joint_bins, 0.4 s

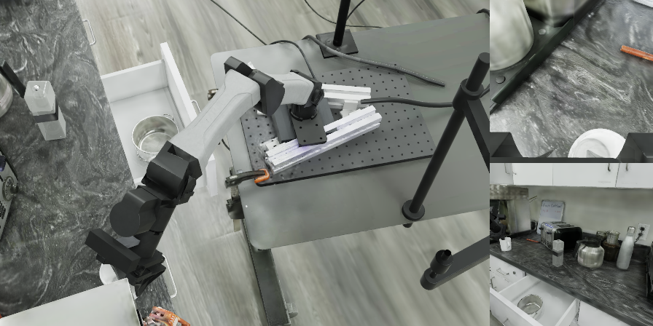R joints 44 137 131 -37 1 0, 442 420 265, 53 49 -69, 68 -73 0, 37. Camera 321 874 1334, -11 -53 -84, -98 19 0

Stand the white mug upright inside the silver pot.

128 127 126 129 129 128 118
